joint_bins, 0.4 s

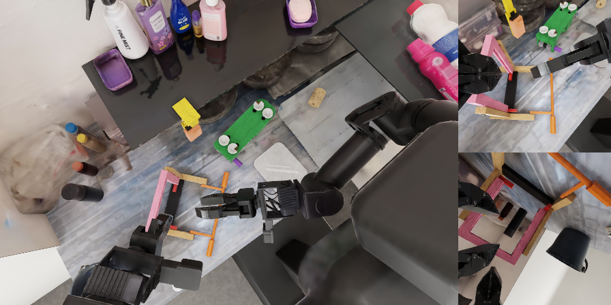R joints -35 -22 110 -99 91 39 13, 246 214 162, 49 85 -21, -34 41 85, 51. L joints 94 67 72 -139 -24 -17 -45, 263 298 250, 29 -30 -91, -63 66 -42, 0. Camera 188 155 950, 18 -12 -98, -56 -83 0

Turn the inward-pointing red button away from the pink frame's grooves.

123 116 147 112 56 152 55 130 128 128 128 128 128 128 128 0
